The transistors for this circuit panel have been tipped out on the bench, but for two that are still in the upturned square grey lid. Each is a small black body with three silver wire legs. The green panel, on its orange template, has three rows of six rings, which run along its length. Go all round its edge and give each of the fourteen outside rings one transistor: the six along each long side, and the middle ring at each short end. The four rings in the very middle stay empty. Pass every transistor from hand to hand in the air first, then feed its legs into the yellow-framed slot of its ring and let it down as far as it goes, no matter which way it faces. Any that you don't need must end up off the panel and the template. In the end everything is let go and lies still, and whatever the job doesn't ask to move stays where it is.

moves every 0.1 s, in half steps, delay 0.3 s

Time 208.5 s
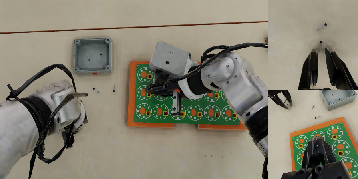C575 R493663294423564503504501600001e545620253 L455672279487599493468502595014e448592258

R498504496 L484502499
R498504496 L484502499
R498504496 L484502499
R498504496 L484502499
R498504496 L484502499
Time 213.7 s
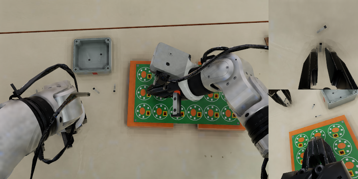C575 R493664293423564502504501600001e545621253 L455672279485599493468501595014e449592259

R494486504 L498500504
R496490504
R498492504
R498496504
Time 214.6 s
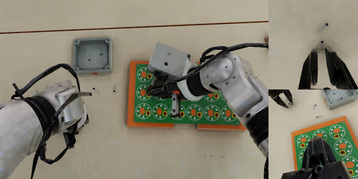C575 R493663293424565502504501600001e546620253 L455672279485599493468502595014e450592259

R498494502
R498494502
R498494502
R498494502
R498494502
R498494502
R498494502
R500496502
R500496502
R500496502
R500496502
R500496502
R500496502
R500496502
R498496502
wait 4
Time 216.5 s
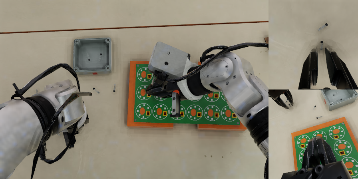C575 R493662293424565502504501600001e546620253 L455672279485599493467502595014e450592259

R498504500
R498508502
R500510502
R502510500
R504508500
R502508498
R502508498
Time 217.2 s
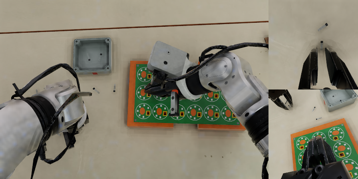C575 R492662294423564503504500600001e545620253 L455672279485599493467502595014e450592259

R502508498
R502508496
R502508498
R502508496
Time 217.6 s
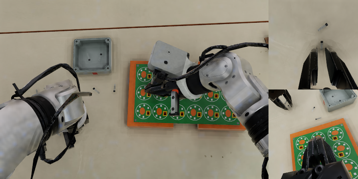C575 R492662294423564503504500600001e545620253 L455672279485599493467502595014e450592259

R504508496
R504508496
R504508498
R504508498
R504508498
R502508496
R502506496
R502508496
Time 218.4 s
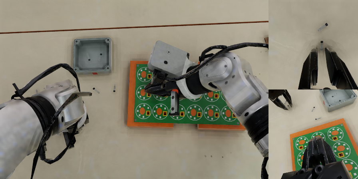C575 R492662294423564503504500600001e545620253 L455672279485599493467502595014e450592259

R504510494
R504510494
R504510494
R506510496
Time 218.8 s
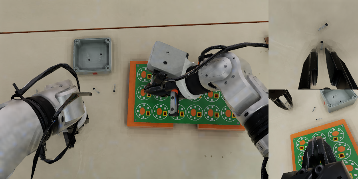C575 R492662294423563503504500600001e545620253 L455672279485599493467502595014e450592259

R506510498
R506510498
R504510496
R504510496
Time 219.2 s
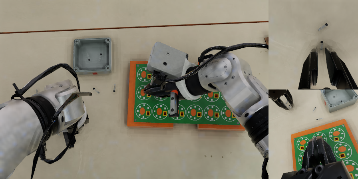C575 R492662294423563503504500600001e545620253 L455672279485599493467502595014e450592259

R504510496
R504510496
R504510496
R504510496
R504510496
R504510496
R504508498
R502504498
hold
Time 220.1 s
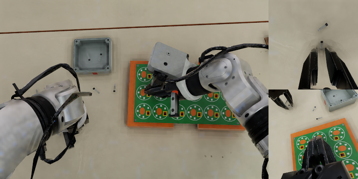C575 R492663293423564503504500600001e545620253 L455672279485599493467502595014e450592259

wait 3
R502504500
R504506502
R502506502 L500502500500500500495
R500506500 L500500500500500500495
R498506500 L500500498500500500495
R498508500 L500500496498500500495
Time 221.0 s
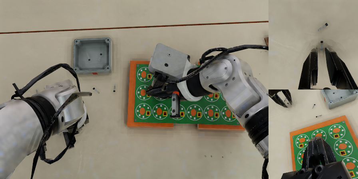C575 R493664293424564503504501600001e545621253 L455672279484599493467501595013e450592259

R498508500 L500500496498500500495
R498508498
hold
hold
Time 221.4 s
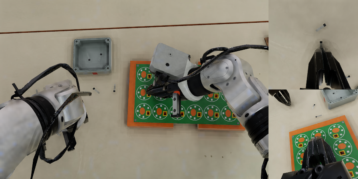C575 R493665293424564502504501600001e545621253 L455672280484599494467500594002e450592259

L502500496498500498505
hold
hold
hold
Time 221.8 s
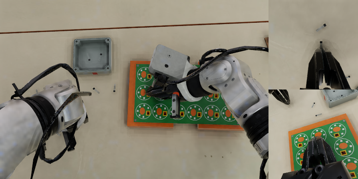C575 R493665293424564502504501600001e545621253 L455672279484599494467501594002e449592259

hold
R500504500 L504484500504490494500
R500508500 L506466502509478488500
R500510502 L512460507513468483500
R498510500 L516466509515464481500
R500506500 L520472507513462479500
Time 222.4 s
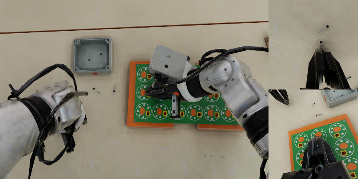C575 R493666293423564503504500600001e544621253 L454670279488599494461501592002e447591257

R500504500 L522472509513462479500
R498502500498500500514 L524472511511462476500
R498502500500500500509 L525470513511462474500
L527470513509462474500
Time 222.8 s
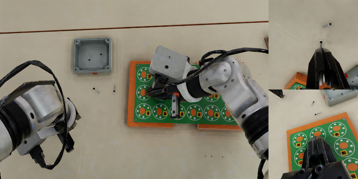C575 R493667293423564503504500600001e544622253 L456666279500600500441500581002e441588254

L529472513507462474500
R500480496502512504500 L531472513507462472500
R500462494504524508500 L531472515505462470500
R496448490502536508500 L533472516505464470500
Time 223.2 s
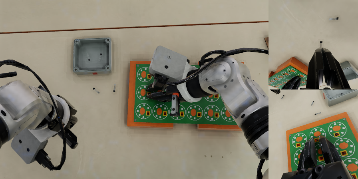C575 R493667293423564503504500600010e545622252 L458662281513599506423506564002e436587250

R489446487502542506500 L535474516503464470500
R491452484502544508500 L535474518501462470500
R495456482503542512500 L535474516499464468500
R497456484507542518500 L535474518499464468500
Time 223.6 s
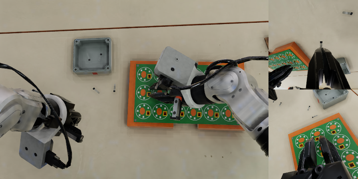C575 R494662293424563517521498598010e552622249 L461659282524596511413516547002e433587248

R499454488509542520500 L535472520499464468500
R498454490509540522500 L539474518498464466500
R500456490509540524500 L537474518496466466500e484516489
R502460490511538527500 L537474518494466464500
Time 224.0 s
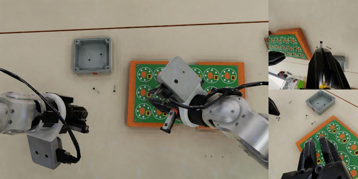C575 R493655289428556541549499587010e558625242 L465656284538591517409534523002e430588245

R500462490513536531500 L539468520494468464500
R498464494515534533500 L539466524496468464500
R498464496514532535500 L537470522494468464500
R498468502516530535500 L535474520490468463500
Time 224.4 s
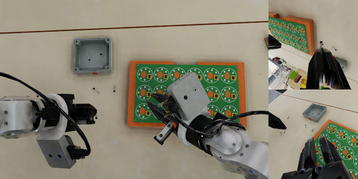C575 R494650287433544561568504573010e559632234 L470654285550584522414551502002e428590244

R498472502516528537500e470544447 L535472520490470462500
R496478506516526537500e464542448 L535472520488470461500
R498482506518524537500 L535472520488472459500
R498488510517518531500 L535474518486474459500
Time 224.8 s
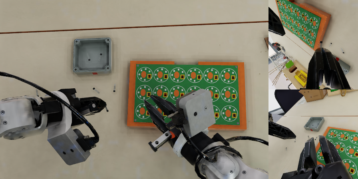C575 R493646287439525575579516559010e556639226 L474652287561575527427566482002e427592243

R494494506515512529500 L535474518486474459500
R492496504511508521500 L531472519486474459500
R492500502507506516500 L531474519486476459500
R492500498504500508500 L531474519484478459500
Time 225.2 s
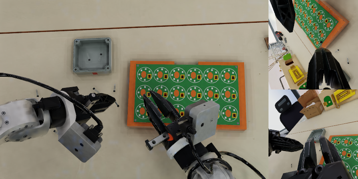C575 R492644289446508584582527551010e551644219 L478650289569565531444576465002e427594244

R492504494 L529474519484480459500
R492502492 L527472517482480457500
R494504492 L525474515482482457500
R492504492 L519474515489488469500
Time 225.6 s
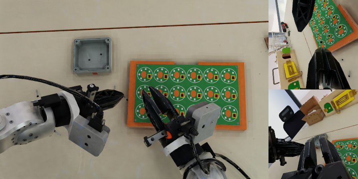C575 R492643291449499586581531549010e548646218 L482649291578552536471580448002e427598245

R492502492 L519474515489490469500
R494502494 L519476513486488463500e502528500
R492502492 L521478513480486457500e502536502
R492502492 L519470517482486455500
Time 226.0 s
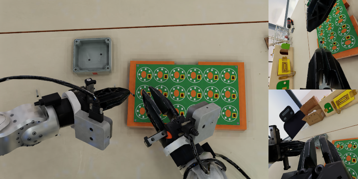C575 R492643291449499586581532549010e548646218 L485649292582542538488578438002e428601246

R492502492 L517468517486490459500
R492502492 L511472515488492465500
R492502492 L509474512491494474500
R494502494 L508476510495496478500
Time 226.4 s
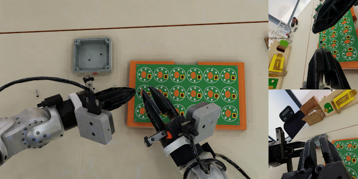C575 R492643291449499586581532549010e548646218 L487649292587528540512567427002e429607246

R496500496 L506478508499498486500
L506480508500500490500
L506480508502500494500
L504480508504498494500
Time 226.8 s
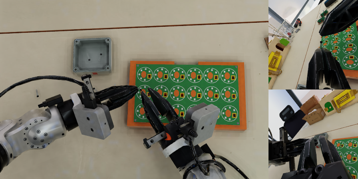C575 R492643290448500586581531549010e548646217 L488648293589521541520561424002e429610247

L504482506502500494500
L504482508504498494500
L504482506
L504482506502498494500
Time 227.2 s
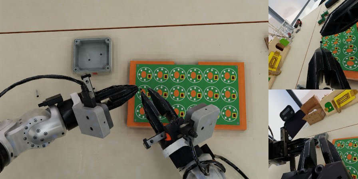C575 R492643290448499586581532549010e548646217 L488648293589521541521561424002e430611247

L504484506
L504486506
L504484506
L504484508
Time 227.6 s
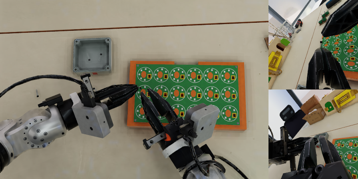C575 R491643290448500586581532549010e548646217 L488648293589520541521561424002e430610247

L504484508
L502484508
L504484506
R500500504498502502500 L506476508
R500500506498502504500 L508470510
R500498508 L507468512
R502498508 L508472510
R502498506 L506478508
R502500506 L502484506504500496500
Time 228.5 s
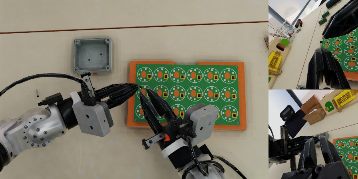C575 R491643290448500586581532549010e547646217 L488647294589521541521561423002e430610247

R502500506 L500490504504500496500
R502500504 L500494502504500496500
R502500504 L502494502504500496500
R502500504 L504490502504500494500
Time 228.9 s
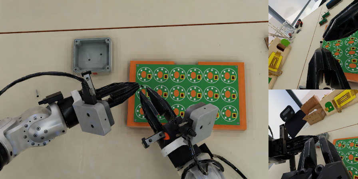C575 R491643290448499586581532549010e547646218 L489647294589521541521560423002e430610247

R502500504 L504486504504500494500
R502500504 L506484504504502496500
R502500504 L506484504
L506484504
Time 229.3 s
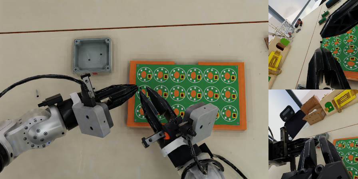C575 R491643290448499586581532549010e547646218 L488648293589521541522561423002e429610247

L506482504504500494500
L508482504504500494500
L506482504504500494500
L506484504
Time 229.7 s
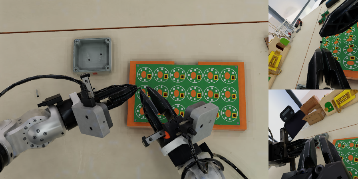C575 R491643291449500586581533549010e547646218 L488648293589521541521561423002e430610247

L506484504
L506484506
L506484504
L506484504
L506484504
L504484504
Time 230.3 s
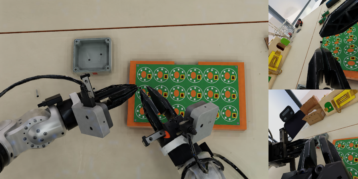C575 R491643291449500586581533548010e547646218 L488648293589520541522561424002e430611247

R496504500 L504484504
R494510502 L504484504
R492514502 L504484506
R492510500 L506484506
R492504502 L506484504
R490500506 L506484504
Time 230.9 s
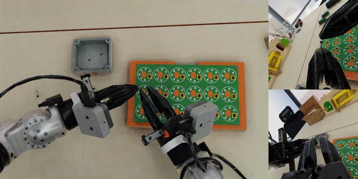C575 R491645291449500586581534548010e546646218 L488648293589520541522561424002e430611247

R492500504 L504484504
R496502500 L504484506
L504484506
L504484506
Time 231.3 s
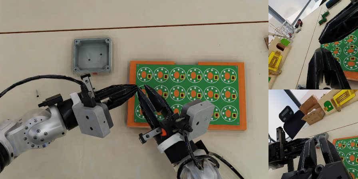C575 R490645292449500586581534548010e545647219 L488648293589520541522561424002e430611247

L504484504
L506484504
L506484504
L504484506
L504484506
L504484506
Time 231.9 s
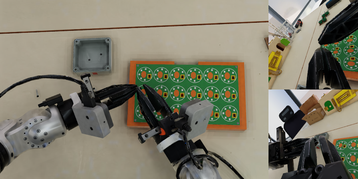C575 R489645292449499586581533548010e545647219 L488648293589520541522561424002e430611247

L504484506
L504484506
L504488504
L504488502
L504488502
L504488502
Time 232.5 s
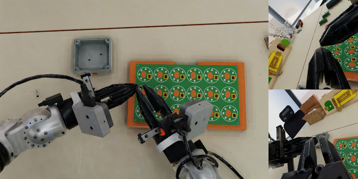C575 R489645292449500586581533548010e545647219 L488647294589519541522561424002e430611247

L502490504
L502490504
L502490504
L502488504
L502488504
L502490504
R500500498 L502492502
L500494502
L502490502
R500498500 L504486504
L506486504
L504486504
L504488504
L504488504
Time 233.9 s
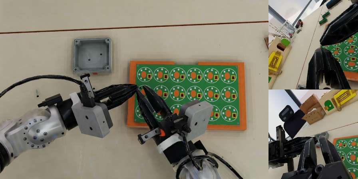C575 R489645292449500586581534548010e545647219 L488648294589519541522561424002e430611247

L502488506
L502488506
L502488506
L504488506
L504486504
L504486504
L504486504
L502488506
L502488506
R500498502 L500490506
L500492506
L502488504
R500500502 L506486502
L506486502
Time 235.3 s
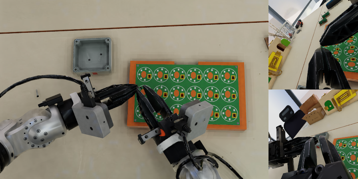C575 R489645292449500586581534548010e545647219 L488648294589519541522561424002e430611247

L504488504
L502488506
L502488506
L502488506
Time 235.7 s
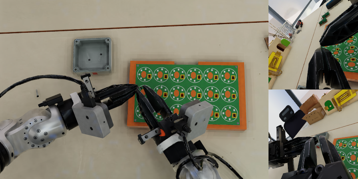C575 R489645292449499586581534548010e545647219 L488648293589519541522561424002e430611247

L502488506
L502488506
L502488504
L502492502
L500494502
L500494502
L500494502
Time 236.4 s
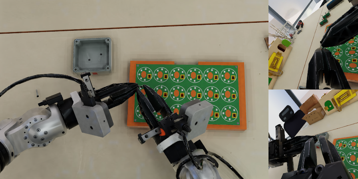C575 R489645292449499586581533548010e545647219 L488647294589519541522562424002e430611247

L502494502
L502494502
L502496502
L500496502
L500496502
L500496502
L500496502
R502494500502500498500 L500496502
R502488502 L500494502
R502488502 L500496502
R502492500 L500496502
L500496502
L502496502
L502496502
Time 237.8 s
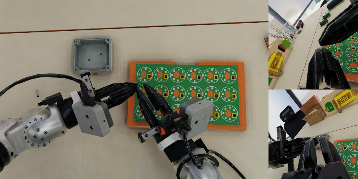C575 R490644292449499586581532549010e545646219 L488647294589519541522562424002e430611247

L502496502
L502496502
L502496502
L500496500
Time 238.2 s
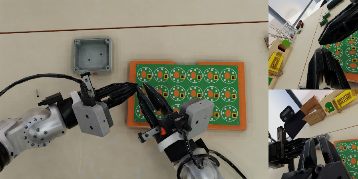C575 R490643292449499586581532549010e545646219 L488647294589518541522562424002e430611247

L502496500
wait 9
R500500502
R500498502500498498500
hold
R500498502
R500496502502500500495
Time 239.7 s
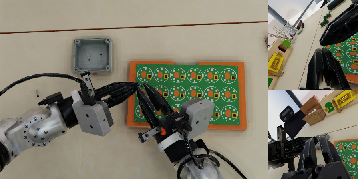C575 R490644292449499586581532549010e546646219 L489646294589518542523562425002e430611247

R500496502502500500495
R498496502502500500495
R500496502
R500496502
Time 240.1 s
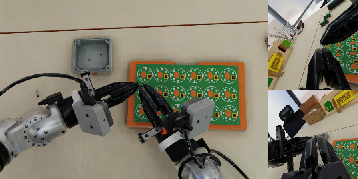C575 R490644292448500586581532549002e546646219 L489646294589518542523562425002e430611247

hold
R500496502
R500496502502500500505
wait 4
R500498502502500500514
R500498500500500500509
hold
hold
hold
